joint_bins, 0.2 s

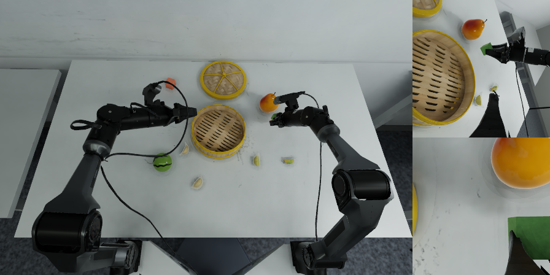R joints 0 114 -81 15 34 -26, 482 -253 69, 45 16 -88, 30 -95 -2, 27. L joints -2 95 -75 -71 62 35, 388 99 266, 34 -84 -41, -32 -52 79, 62. Camera 52 51 840, 41 -1 -91, 1 -100 2

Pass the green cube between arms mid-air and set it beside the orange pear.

128 128 128 128 128 128 0 128 128 128 128 128 128 159
